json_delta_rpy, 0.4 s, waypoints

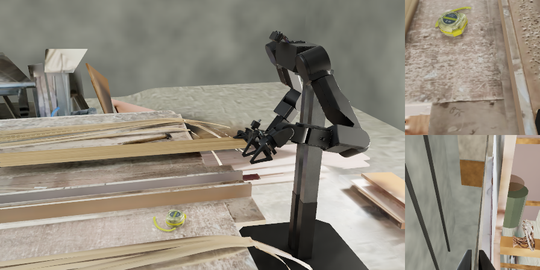R 332 -227 27, 95 28 12, 11 3 -99, 5. L 449 439 203, 84 9 -54, 2 -99 -14, 99. Base. Camera 860 1787 803, -16 -93 -34, -99 17 0

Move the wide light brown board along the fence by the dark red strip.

{"right": {"position": {"x": 1.1, "y": -0.9, "z": 1.0}, "rotation": {"roll": 0.0, "pitch": -0.1, "yaw": -0.1}, "grip": 0.00}, "left": {"position": {"x": 0.0, "y": 0.1, "z": 0.0}, "rotation": {"roll": 0.0, "pitch": -0.1, "yaw": 0.0}}, "base": {"forward": 1.2, "left": 1.2, "turn_left": 0.0}}
